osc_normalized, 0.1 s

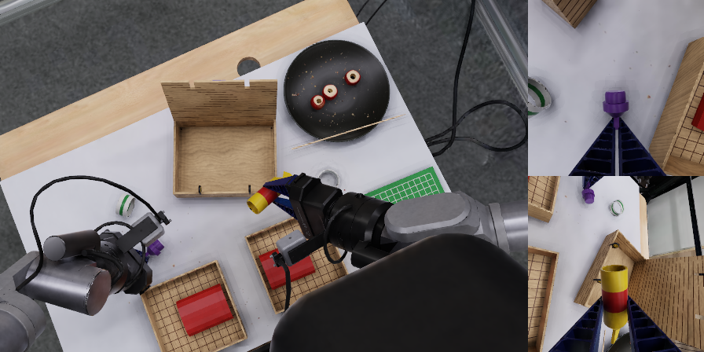R 289 -40 138, 56 55 -62, 73 3 68, 30. L 295 217 24, 5 -31 -95, -96 -28 4, 6. Camera 171 29 1129, 15 -7 -99, -43 -90 0

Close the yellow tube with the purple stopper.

[0.000, 0.000, 0.000, 0.000, 0.000, 0.000, 0.66, -0.040, -0.106, 0.104, 0.027, 0.116, 0.026, 1.00]
